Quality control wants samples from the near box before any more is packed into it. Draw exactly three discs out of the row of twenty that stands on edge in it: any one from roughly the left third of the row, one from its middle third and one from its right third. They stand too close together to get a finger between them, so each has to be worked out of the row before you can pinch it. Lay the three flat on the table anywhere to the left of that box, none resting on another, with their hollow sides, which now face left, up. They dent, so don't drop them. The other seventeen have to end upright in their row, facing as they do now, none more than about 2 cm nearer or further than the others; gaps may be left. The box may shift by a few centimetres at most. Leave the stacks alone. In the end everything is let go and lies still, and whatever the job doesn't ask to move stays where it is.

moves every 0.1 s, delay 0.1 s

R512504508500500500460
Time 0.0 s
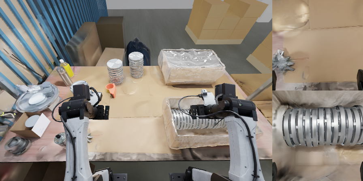C549 R583641334497589545600502503098 L446640331500589545600501499098

R524508517500500500460
R528510522501499500460
R528510524502497500460
R528509523503496500460
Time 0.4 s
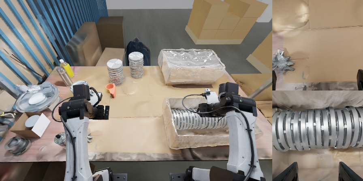C549 R591644338499590543600501500038 L446640331500589545600501499098

R526509522502496501472
R527510523502496501488
R528508526504496500500
R527505526505496500500
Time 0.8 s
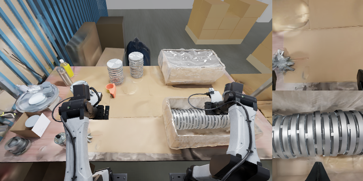C549 R601651344498591541600502500000 L446640331500589545600501499098

R527505526506496500500
R528506527506496499500
R527506525506496499500
R526509525505497499500
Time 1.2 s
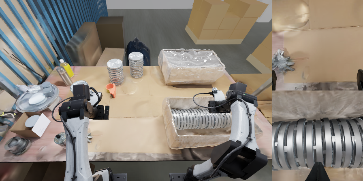C549 R612657351498591542600502501000 L446640331500589545600501499098

R525510524506497499500
R523510522506497499500
R516505516505497500500
R511506512504497501500
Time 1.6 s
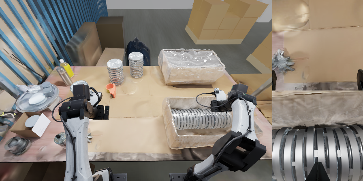C549 R620663356499590544600501501000 L446640331500589545600501499098

R509506512504498500500
R508507511503498500500
R506509508
R505510506
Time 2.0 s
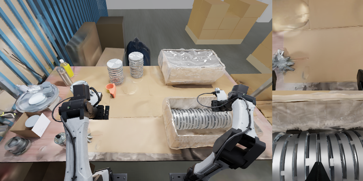C549 R623666359500589546600499502000 L446640331500589545600501499098

R504508504
R502508503
R502509504
R502510504
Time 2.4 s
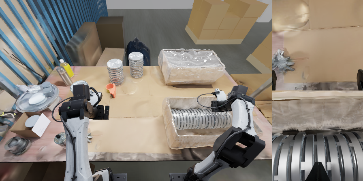C549 R624668360500589546600499502000 L446640331500589545600501499098

R503510504
R502508503
R501505502
R500503502
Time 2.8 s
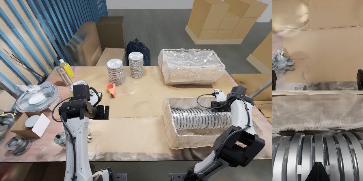C549 R625670361500589546600499502000 L446640331500589545600501499098

R500502502
R500501502
R500501502
R500501502
R500501502
R500501502
R500502502
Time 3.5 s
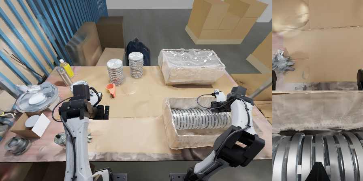C549 R625670361499589546600500503000 L446640331500589545600501499098

R500502502
R500502502
R500502502
R500502501
R500502502
R500502502
R500502502
R501501502
R500502502
R500501501
hold
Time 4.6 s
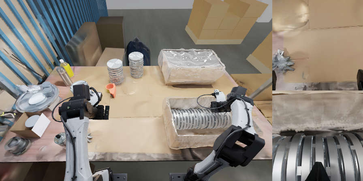C549 R625671361498589546600500503000 L446640331500589545600501499098

hold
R500506501
R500512501
R499518499
R499520497
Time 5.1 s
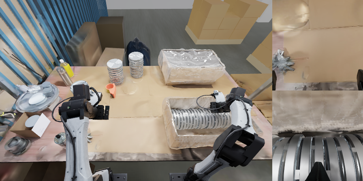C549 R625673362498588547600500503000 L446640331500589545600501499098

R498519495
R497515493
R497511486
R498510479493501501500
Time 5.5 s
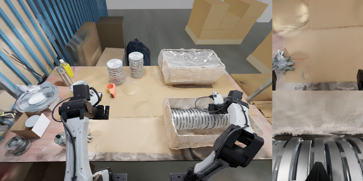C549 R625677363498586550600500504000 L446640331500589545600501499098

R499509472490501501500
R500508467488501500500
R502508459485501499500
R503509455484501498500
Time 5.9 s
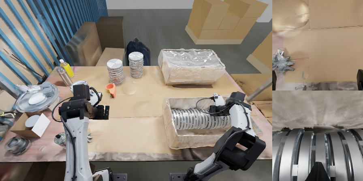C549 R625676357497588548600501504000 L446640331500589545600501499098

R504511452482501497500
R505513452482500497500
R504514455483500497500
R504515457484500497500
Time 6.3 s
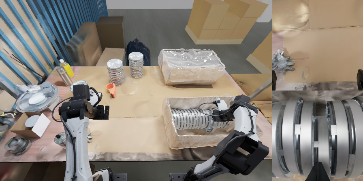C549 R625676346496593537600503504000 L446640331500589545600501499098

R504516461485500497500
R504517466486500497500
R503515474488500498500
R502514479489500498500
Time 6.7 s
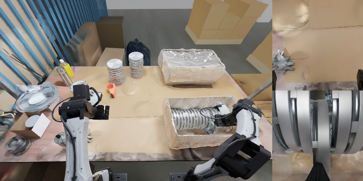C549 R625677337497596529600502504000 L446640331500589545600501499098

R501504484491500499500
R501494485492500499500
R503490491492500499540
R508485502494500497540
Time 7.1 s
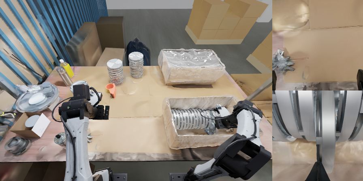C549 R624678332495598520600504503008 L446640331500589545600501499098

R510483507498500495529
R508485506499500495507
R506488504500500496500
R505490504500500496500
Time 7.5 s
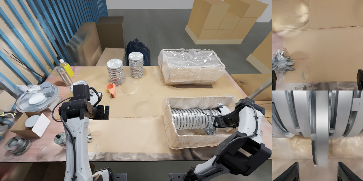C549 R626676332496599517600503503045 L446640331500589545600501499098

R503492503500500497500
R503492503
R503492504
R503492504
R502492503
R502492503
R502492503
R502492503
R502492503
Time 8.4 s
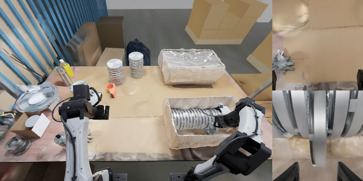C549 R626676332497599516600503503045 L446640331500589545600501499098

R502493503
R501494502
R501494503
R501494503
R501494503
R501495502
R501495502
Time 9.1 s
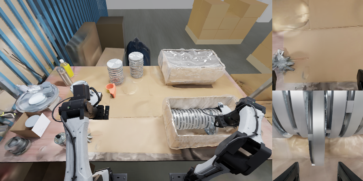C549 R626675332497599516600502503045 L446640331500589545600501499098

R501496502
R501496502
R501496502
R500496502
R500496501
R500496502
R501497502
R500506501
R498516499
R497527497
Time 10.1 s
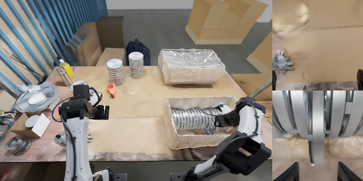C549 R627675333499599517600501503045 L446640331500589545600501499098

R494532494
R495526495
R495521495
R496514496
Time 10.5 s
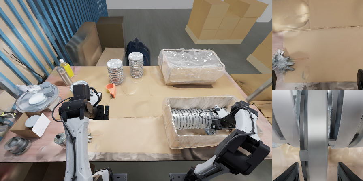C549 R627685333498599516600502503045 L446640331500589545600501499098

R496509496
R497504497
R497501498
R497500498500500499460
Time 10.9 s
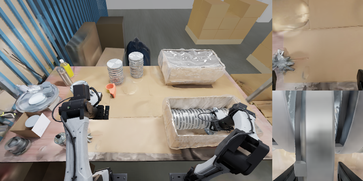C549 R626688332498599516600502503045 L446640331500589545600501499098

R498500498500500499460
R498500498500500499477
R498500498500500499481
R498500498500500499481
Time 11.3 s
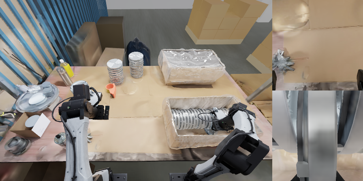C549 R626688332498599516600502504020 L446640331500589545600501499098

R498500498500500499481
R498496498
R498492498
R498480498
R499468499
R501450502505500499490
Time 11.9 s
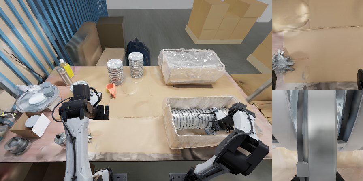C549 R626687331498599513600502503020 L446640331500589545600501499098

R501437507512500499490
R501427508520499500490
R500420508526499500490
R500416507530498501490
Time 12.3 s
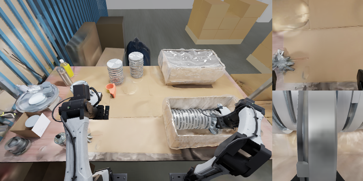C549 R626673330498599517600502502020 L446640331500589545600501499098

R498417506532498501490
R483419507531498504490
R467420507530499507490
R455433509525499509490
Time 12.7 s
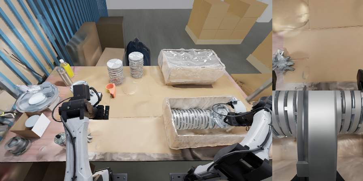C549 R624652330497592540600503501020 L446640331500589545600501499098

R453445510520500509490
R453457509515501511490
R452465509511501512490
R452468507509502512490
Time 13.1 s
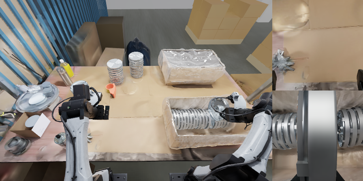C549 R612640332491584553599510502020 L446640331500589545600501499098

R451469506509502511490
R450471505508503512490
R450475504506503512490
R452479504505504513490
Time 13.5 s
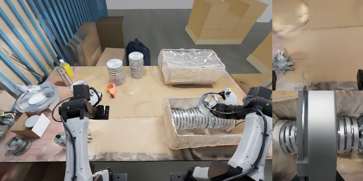C549 R597635335483581556598519502020 L446640331500589545600501499098

R453484504503504514490
R453488503502505514490
R454490502501505513490
R456491501499505513490
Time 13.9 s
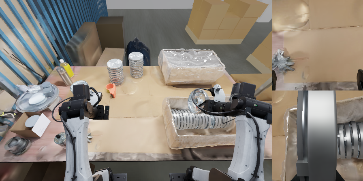C549 R581632338475577558596529503020 L446640331500589545600501499098

R457492501499506513490
R459493502499506513490
R459496501498506512490
R459497500498506512490
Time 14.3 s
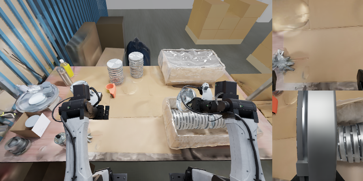C549 R565632340467575557592539502020 L446640331500589545600501499098

R460497501498506512490
R461499501498506512490
R461501501498506511490
R462503501498506511490
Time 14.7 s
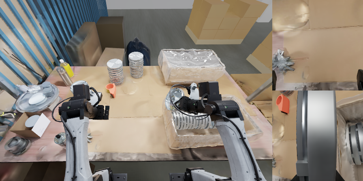C549 R550634342460573556587549500020 L446640331500589545600501499098

R463504501497506511490
R465505501497506511490
R465506502498506511490
R465509503497506510490
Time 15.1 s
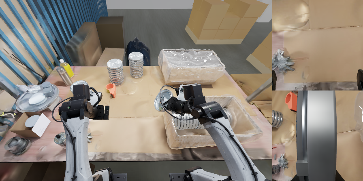C549 R536638343453570554582558497020 L446640331500589545600501499098

R465511503497506510490
R465512505496505510490
R465516506495505509490
R464519507495505509490
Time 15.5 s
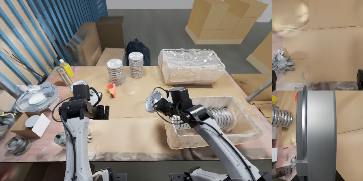C549 R522642344447565554575566495020 L446640331500589545600501499098

R464519507495505509490
R464519507495505509490
R465520508495504508490
R465520507495504508490
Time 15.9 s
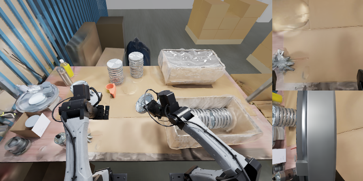C549 R509649346441561553568573491020 L446640331500589545600501499098

R465521507495504508490
R465521507496504508490
R465521507496504508490
R466522507496504508490
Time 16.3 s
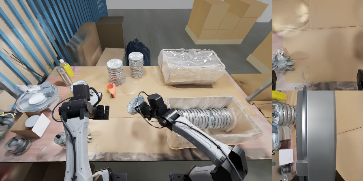C549 R496656348436557551561579488020 L446640331500589545600501499098

R466523507495504508490
R466523507495504508490
R466524507496504507490
R466524507496503507490
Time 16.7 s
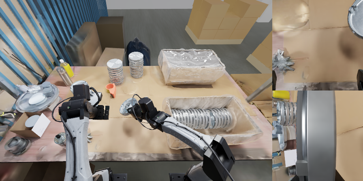C549 R483664350432553550553583484020 L446640331500589545600501499098

R467524507496503507490
R469526507496503507490
R469526507497503507490
R469527507497503507490
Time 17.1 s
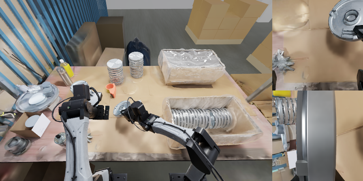C549 R472673351428549549546587480020 L446640331500589545600501499098

R472530506497503506490
R474532507497503506490
R476530507498503506490
R484519507499503504490
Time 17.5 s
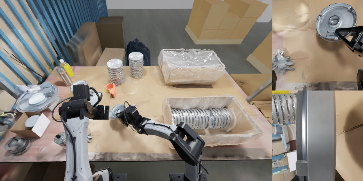C549 R463685352426546549540589477020 L446640331500589545600501499098

R490517506500502503490
R493512507502502503490
R495513507502502502490
R498519504
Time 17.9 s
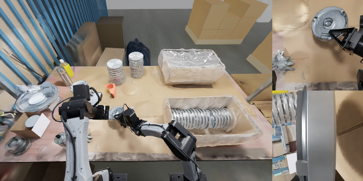C549 R459691353425543549536590476020 L446640331500589545600501499098

R499518503
R499514503
R499511503
R499510504
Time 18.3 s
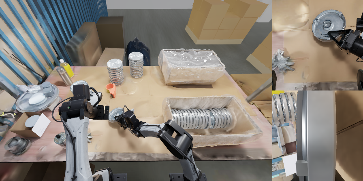C549 R459697353425544549536590475020 L446640331500589545600501499098

R499508504
R500508503
R499508503
R499507503
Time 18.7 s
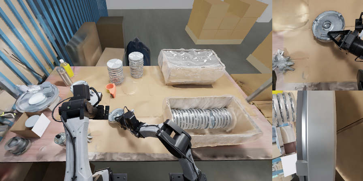C549 R459699353425544549536590475020 L446640331500589545600501499098

R499506503
R500504503
R500504503
R499504503
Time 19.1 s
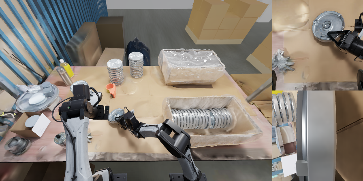C549 R459700353425544550536590475020 L446640331500589545600501499098

R499504503
R499503503
R500503503
R499504503
R499504503
R499503503
R499504503
R500503503
R499503503
R500504503
R499503503
R500504503
R499504503
R499503503
R500503503
R499503503
R499504503
R499503503
R499503503
R500503503
R500503503
R500505503501501500514
R500507503501501500510
R502512501501501500518
R505520499500501499509
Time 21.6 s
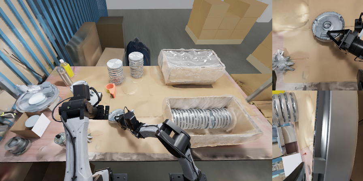C549 R459699353424542550535591476033 L446640331500589545600501499098

R511524496499501498511
R514524494499501497507
R519517492
R522511490
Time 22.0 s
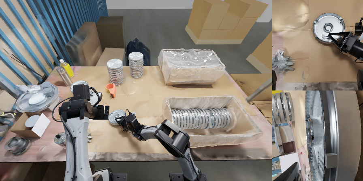C549 R462704351425543550535590476046 L446640331500589545600501499098

R526502489
R529493488
R528482488
R524471489
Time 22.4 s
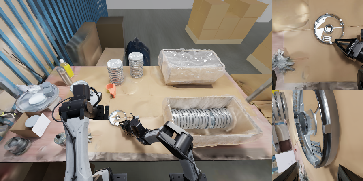C549 R469707345425545549537589474046 L446640331500589545600501499098

R529452495502499497500
R534437500503498495500
R540428507506497492460
R540428510507496491460
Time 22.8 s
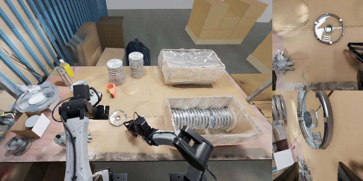C549 R481696340430553548544585470035 L446640331500589545600501499098

R540431514508494489477
R539426519511492490500
R541426520512491489500
R543428520512490488500
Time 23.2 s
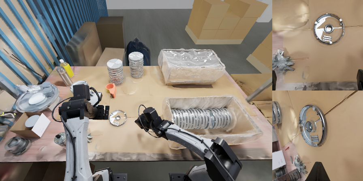C549 R498680341440567544559574469000 L446640331500589545600501499098

R545432520512490488500
R548434520513489487500
R548439519512489487500
R548443519513489487500
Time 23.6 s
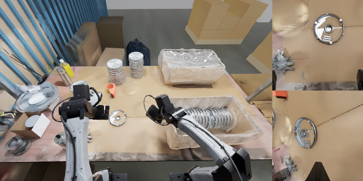C549 R516664345451576541573562473000 L446640331500589545600501499098

R543452518512489488500
R540463516510490489500
R536472515508490489500
R537481516507491488500
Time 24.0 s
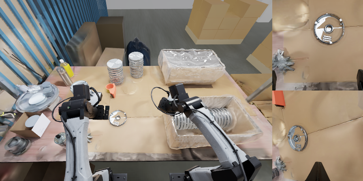C549 R532651348459580543583553481000 L446640331500589545600501499098

R539485516506491488500
R539487515506492488500
R541491515506492488500
R542495515506492488500
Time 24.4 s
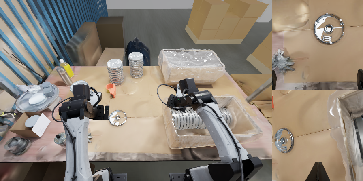C549 R546648350467584543590542486000 L446640331500589545600501499098

R543498515505493487500
R543501514505493487500
R544503514505493486500
R544505513505493486500
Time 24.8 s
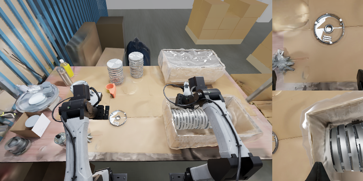C549 R559649353474586544594533491000 L446640331500589545600501499098

R544509512504493486500
R545513512503493486500
R544517511502494486500
R543524510500494487500
